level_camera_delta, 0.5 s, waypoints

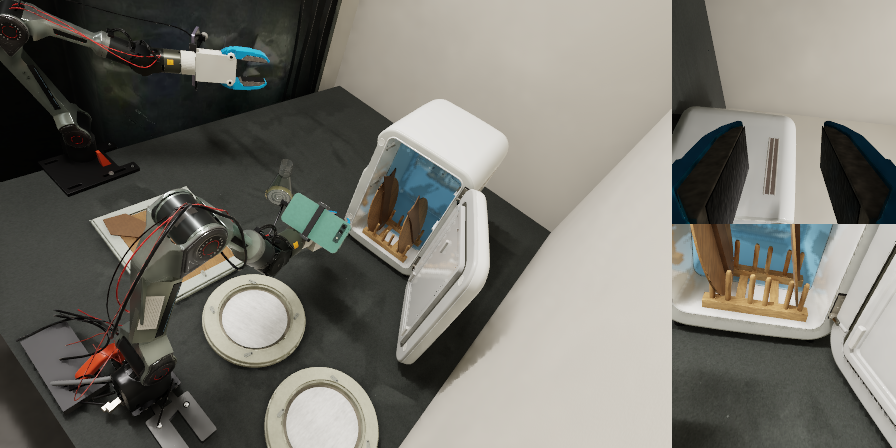R 205 717 731, 59 34 73, 80 -16 -57, 27. L -60 541 1083, 95 -2 30, -6 -99 11, 49. Camera 863, 19 69 70, 96 -27 0

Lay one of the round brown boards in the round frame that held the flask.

R549492502511499479501 L500500500500500500501
